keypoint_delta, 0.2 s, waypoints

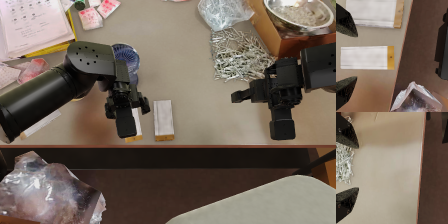R 253 693 395, -2 94 34, -100 0 -7, 77. L -126 760 372, -2 100 8, -98 0 -19, 78. Camera 815, 0 89 45, 100 0 0

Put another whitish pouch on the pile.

R500500500500500500500500500 L494500499501500499501499502
